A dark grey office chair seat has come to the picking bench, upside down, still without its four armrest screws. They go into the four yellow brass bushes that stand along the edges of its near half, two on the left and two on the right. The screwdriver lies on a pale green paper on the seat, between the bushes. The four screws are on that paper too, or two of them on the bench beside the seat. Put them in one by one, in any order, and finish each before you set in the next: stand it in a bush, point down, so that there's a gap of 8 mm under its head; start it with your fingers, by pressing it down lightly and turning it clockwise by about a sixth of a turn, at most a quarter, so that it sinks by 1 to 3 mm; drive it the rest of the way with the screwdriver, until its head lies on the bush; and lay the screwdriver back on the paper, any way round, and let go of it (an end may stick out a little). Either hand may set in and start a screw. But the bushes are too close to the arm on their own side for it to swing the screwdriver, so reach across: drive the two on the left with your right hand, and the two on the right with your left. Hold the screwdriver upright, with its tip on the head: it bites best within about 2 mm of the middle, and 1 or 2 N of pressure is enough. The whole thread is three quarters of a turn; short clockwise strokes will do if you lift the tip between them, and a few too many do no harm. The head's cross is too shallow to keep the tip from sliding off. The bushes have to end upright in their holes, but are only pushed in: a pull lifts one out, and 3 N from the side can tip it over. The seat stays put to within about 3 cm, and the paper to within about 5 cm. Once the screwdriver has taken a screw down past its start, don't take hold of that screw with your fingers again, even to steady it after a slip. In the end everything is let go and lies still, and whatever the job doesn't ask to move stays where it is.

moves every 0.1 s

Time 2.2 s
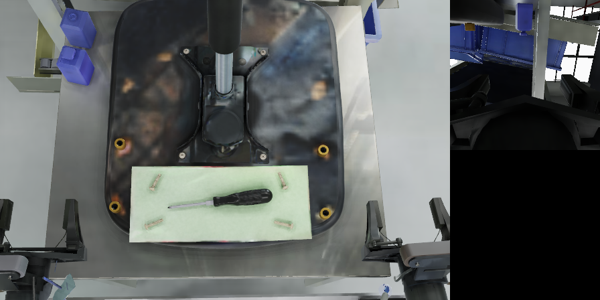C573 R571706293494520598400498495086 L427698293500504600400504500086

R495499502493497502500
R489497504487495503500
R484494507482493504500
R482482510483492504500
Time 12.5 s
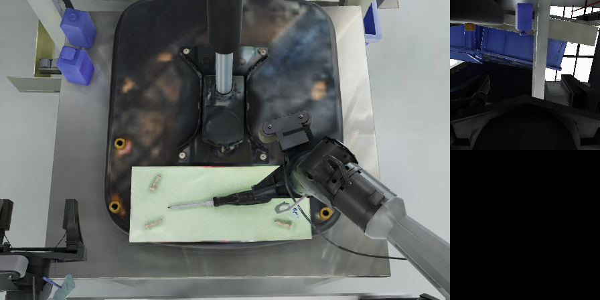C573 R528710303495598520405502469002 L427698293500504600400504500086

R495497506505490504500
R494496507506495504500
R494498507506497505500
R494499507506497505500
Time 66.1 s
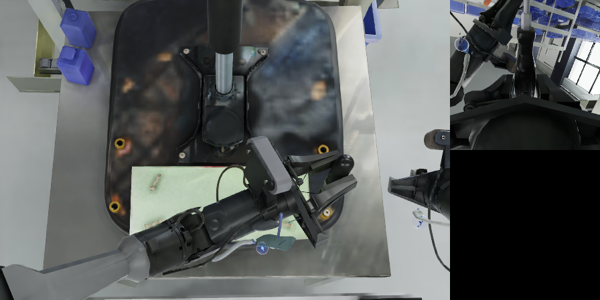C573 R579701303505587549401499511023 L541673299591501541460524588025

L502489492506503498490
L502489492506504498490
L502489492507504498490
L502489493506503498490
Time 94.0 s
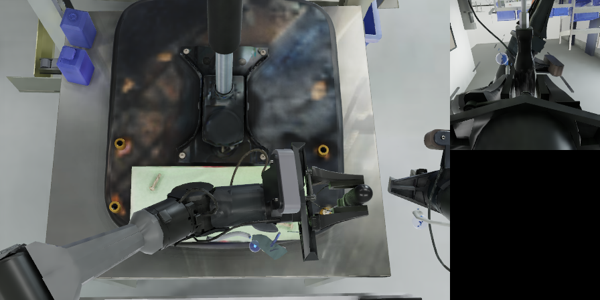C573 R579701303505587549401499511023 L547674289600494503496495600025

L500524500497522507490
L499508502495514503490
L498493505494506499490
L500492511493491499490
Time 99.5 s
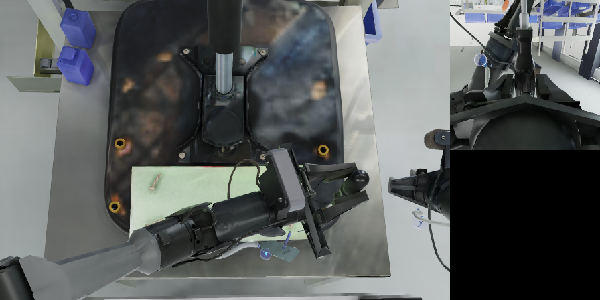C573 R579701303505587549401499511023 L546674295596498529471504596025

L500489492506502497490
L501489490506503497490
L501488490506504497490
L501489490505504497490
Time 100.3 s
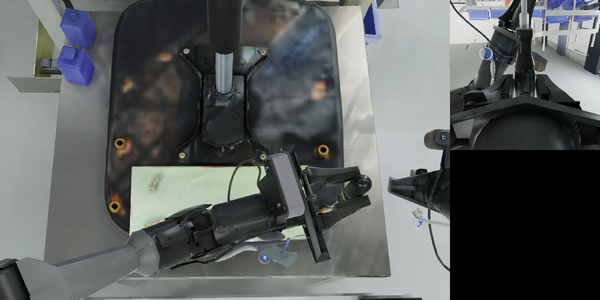C573 R579701303505587549401499511023 L546672292596495526474501597025

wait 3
L501504500
L501508499
L501518500500500502490
L501529501499499505490
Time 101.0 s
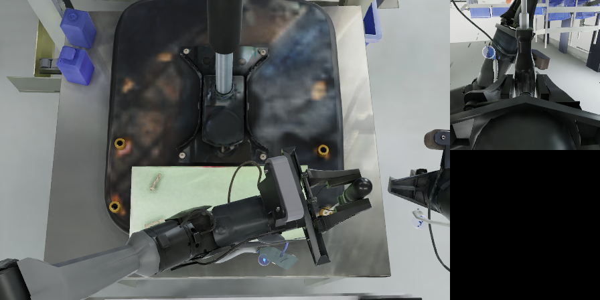C573 R579701303505587549401499511023 L546671291597493525475499597025

L502534502498506508490
L502535502498513509490
L501527500497520507490
L501525500498523507490
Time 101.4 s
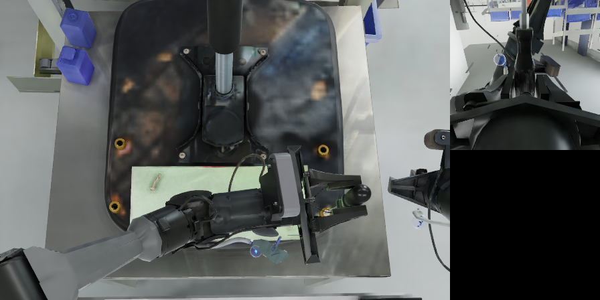C573 R579701303505587549401499511023 L547675290600495508492497600025

L501525501497523507490
L501524501497522507490
L500508503496514503490
L499493506494505499490
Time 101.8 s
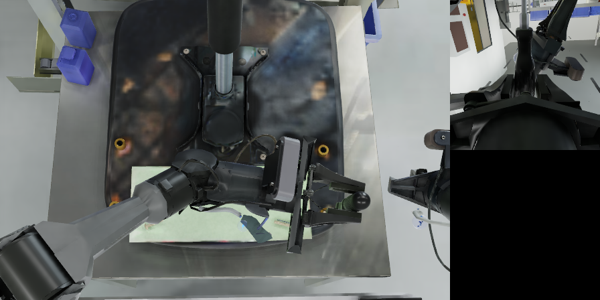C573 R579701303505587549401499511023 L546675287598495482518495598025

L501492511493491499490
L502492516494480498490
L503495519494473499490
L502500521495469500490
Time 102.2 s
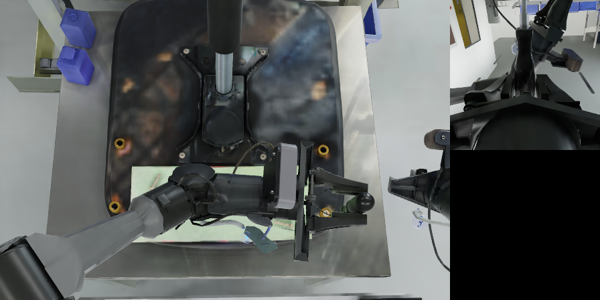C573 R579701303505587549401499511023 L547671286599491494505497600025

L501506522495468502490
L499509522495469502490
L498512518495478503490
L497514514496487503490
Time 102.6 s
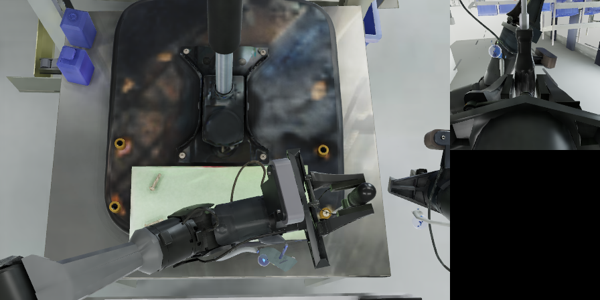C573 R579701303505587549401499511023 L547671290597491521478498598025

L498521510496493505490
L499529507497496507490
L500532504497505509490
L501535503498513511490
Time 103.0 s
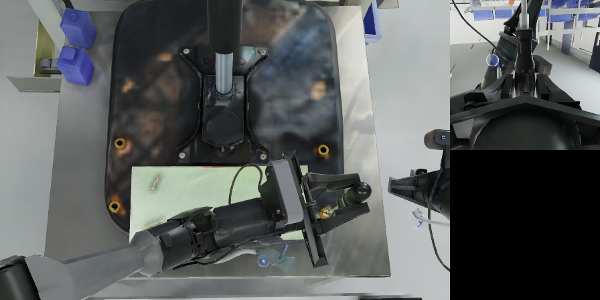C573 R579701303505587549401499511023 L547675290598494521479498598025

L501528501498519509490
L501525501498522508490
L500524502497522507490
L500524502497522507490
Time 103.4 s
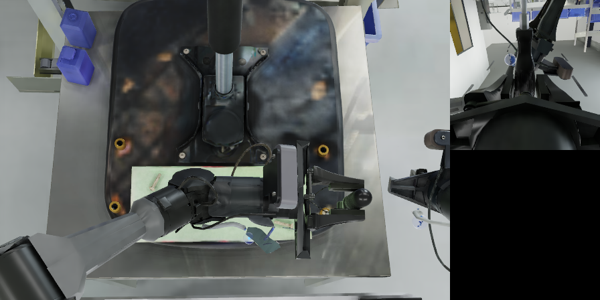C573 R579701303505587549401499511023 L547675288600495497503496600025

L500508504496514503490
L499492506494505498490
L501492512493490498490
L502491516494480498490
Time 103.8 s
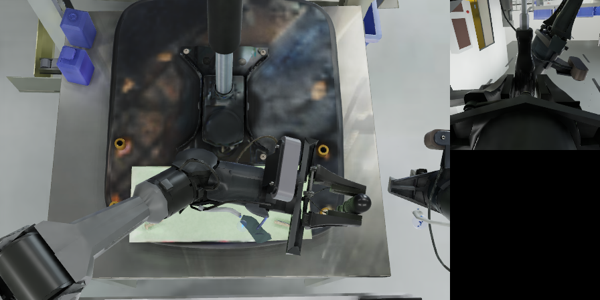C573 R579701303505587549401499511023 L546673286598494483517497599025

L502495519495473499490
L502500521495470500490
L501505522495469501490
L499509521495469502490
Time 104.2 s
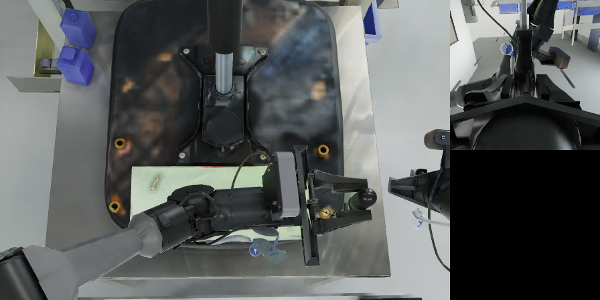C573 R579701303505587549401499511023 L547671288599490509490497599025

L498512518495477503490
L497514514496486503490
L498521511496493505490
L499528507497496508490
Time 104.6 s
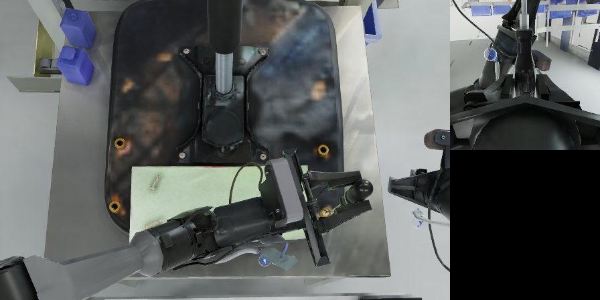C573 R579701303505587549401499511023 L547672291597491524476499597025

L500532504497505510490
L501535503498513511490
L501529501498520509490
L500524501499522507490
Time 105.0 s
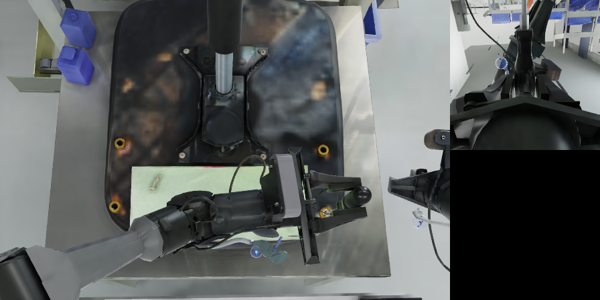C573 R579701303505587549401499511023 L547676289600496508492498600025

L500521502498522506490
L500519503498521506490
L499504505496513502490
L499489507495505497490
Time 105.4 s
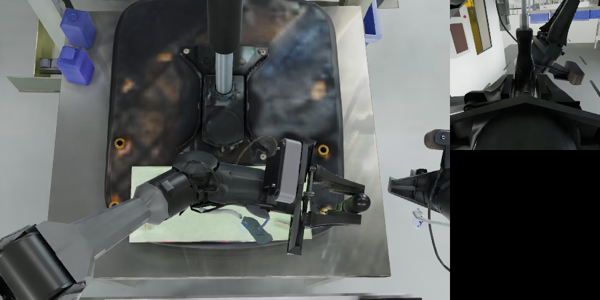C573 R579701303505587549401499511023 L546676287598497482518496598025

L503485514491499498490
L507483518488497499490
L510485522485496502490
L511490524484495503490
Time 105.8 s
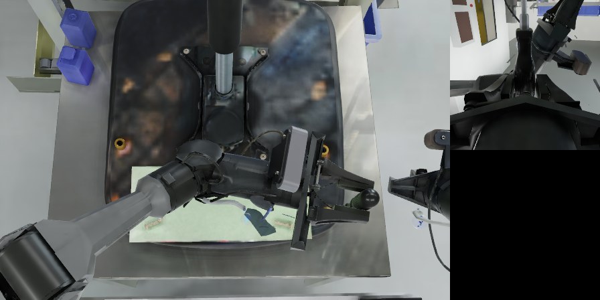C573 R579701303505587549401499511023 L548669286597492478522502597025

L509497523487494504490
L506503522491493503490
L504507522493492503490
L504508522494491503490
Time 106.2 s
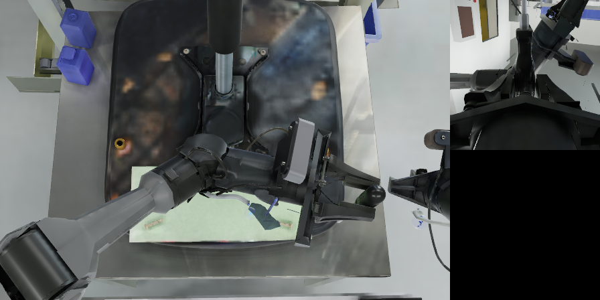C573 R579701303505587549401499511023 L549667287597492477524507597025

L504507522494491502490
L504506521495491502490
L503506519496492502490
L502504514497494501490
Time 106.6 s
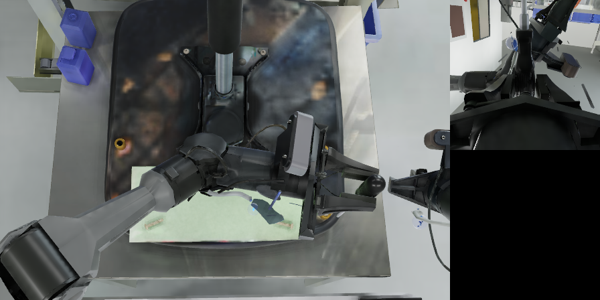C573 R579701303505587549401499511023 L550669291598494483518511598025

L501502507498497500490
hold
hold
L499501497
